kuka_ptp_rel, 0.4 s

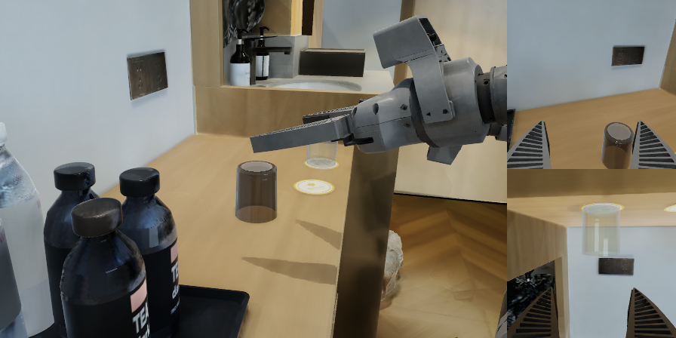R joints -74 -54 -45 -95 -161 -52 35, 413 -194 131, 97 25 4, -25 97 0, 101. L joints 116 2 1 -140 -2 2 1, 369 213 171, 96 -3 -29, -3 -100 2, 119. Camera 93 707 316, 52 -79 -33, -83 -56 0

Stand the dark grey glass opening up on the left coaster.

R: GRIP(102.4)
L: PTP_REL {A1 -10.18, A2 4.84, A3 7.36, A4 18.00, A5 2.20, A6 -11.83, A7 6.47}
